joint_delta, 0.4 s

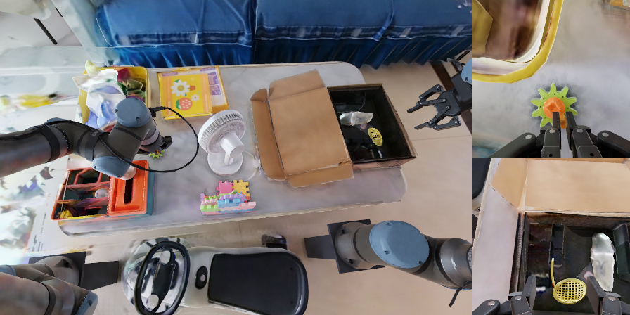R joints -115 -89 -109 -84 113 -120, 365 -691 223, 2 46 -89, 100 2 4, 60. L joints -115 -105 -123 -38 95 -39, 402 183 36, 13 4 -99, 25 -97 -1, 10. Camera 33 -14 827, 37 -11 -92, -11 -99 7

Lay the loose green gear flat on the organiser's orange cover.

R499504506492501499501 L499506507486500499490
